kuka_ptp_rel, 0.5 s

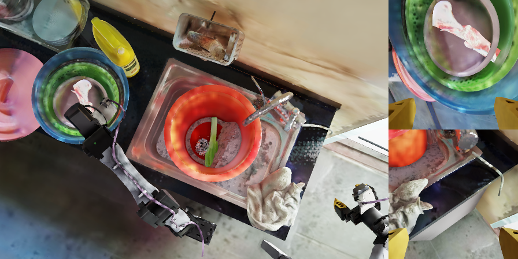R joints -19 81 69 -60 -47 -65, 311 -207 392, 43 62 -65, 82 -57 -1, 74. L joints 65 108 107 -54 -2 86, 197 673 410, 21 53 -82, -28 -78 -57, 66. Camera 141 263 1675, 13 5 -99, 40 -92 0

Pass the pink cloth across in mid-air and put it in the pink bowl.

R: GRIP(74.0)
L: PTP_REL {A1 -0.16, A2 0.47, A3 0.88, A4 -0.85, A5 -0.38, A6 -0.54}
L: GRIP(66.8)
